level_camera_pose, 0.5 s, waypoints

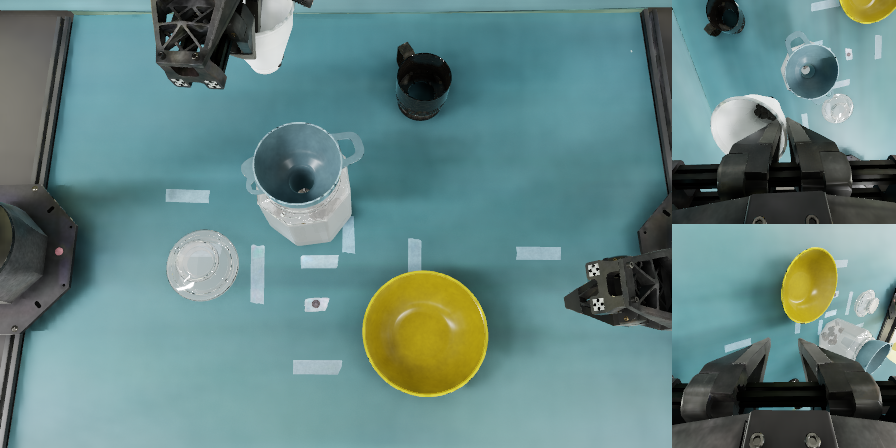R 226 607 89, -54 84 0, -84 -54 -1, 29. L -102 476 307, 21 98 -3, -18 1 -98, 2. Camera 779, -4 96 28, 100 4 0
R556652272446584500416446499029 L475619327521598497482501402002

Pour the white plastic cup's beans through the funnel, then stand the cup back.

R556652272446584500416446499030 L481621310518598487499487401001
